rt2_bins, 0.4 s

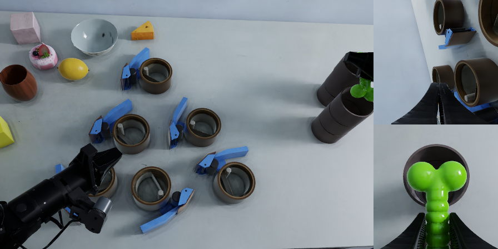R 425 -466 179, 47 -15 -87, -33 -94 -2, 23. L 231 97 135, 69 -64 -34, -22 26 -94, 1. Camera 8 5 704, 46 -8 -88, -2 -100 9

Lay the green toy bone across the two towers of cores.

0 127 129 121 128 128 128 224 128 128 128 128 128 128 251
